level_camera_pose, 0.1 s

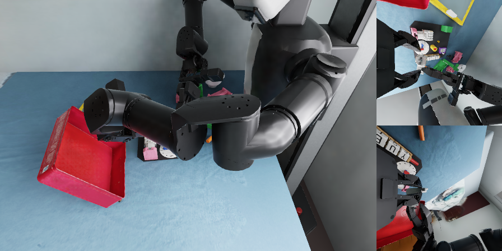R -24 573 608, -19 47 -86, -52 -79 -31, 18. L -86 555 580, 47 64 61, 83 -55 -7, 62. Camera 724, 0 68 73, 100 0 0
R494643402481547414448421469018 L479639395547564561583445493062

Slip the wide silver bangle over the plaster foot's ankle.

R494643402481547414448421469000 L477637393547564561584446493062
